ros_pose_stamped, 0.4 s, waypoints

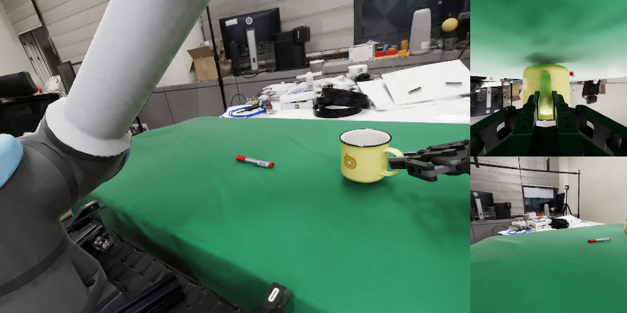R 491 -352 71, 36 88 -32, -93 38 1, 15. Camera -12 -392 314, 70 60 -39, 59 -79 -17
pose: {position: {x: 0.4915, y: -0.3523, z: 0.0709}, orientation: {x: -0.451, y: 0.674, z: 0.328, w: 0.484}}
gripper: {position: 0.0151}

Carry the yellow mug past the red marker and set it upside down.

pose: {position: {x: 0.4916, y: -0.3533, z: 0.1277}, orientation: {x: -0.434, y: 0.624, z: 0.353, w: 0.546}}
gripper: {position: 0.0004}
